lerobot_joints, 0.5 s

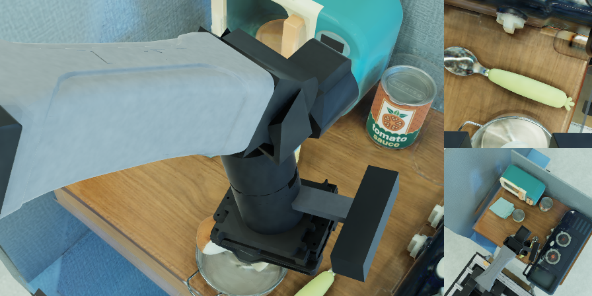R joints -4 86 54 -52 12 72, 258 -13 49, 10 -21 -97, -97 -23 -5, 17. Camera 21 -177 578, 47 40 -79, 64 -77 0
{"j1.pos": -4.4, "j2.pos": 86.4, "j3.pos": 54.5, "j4.pos": -51.6, "j5.pos": 11.8, "j6.pos": 71.8, "grip.pos": 24}

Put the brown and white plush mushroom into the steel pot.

{"j1.pos": -5.5, "j2.pos": 89.1, "j3.pos": 52.0, "j4.pos": -44.9, "j5.pos": 11.1, "j6.pos": 69.8, "grip.pos": 0}
